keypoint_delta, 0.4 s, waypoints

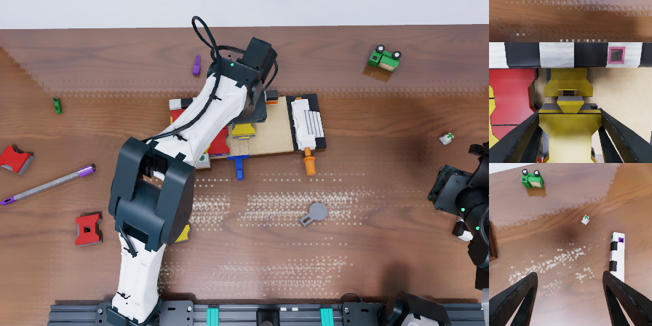R 368 589 191, 24 70 67, 94 -1 -34, 63. L -23 718 393, -2 96 28, 100 0 10, 52. Camera 794, -2 93 35, 100 2 0

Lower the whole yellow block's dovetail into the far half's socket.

R500499500504500498496501501 L500508499457502495538501503
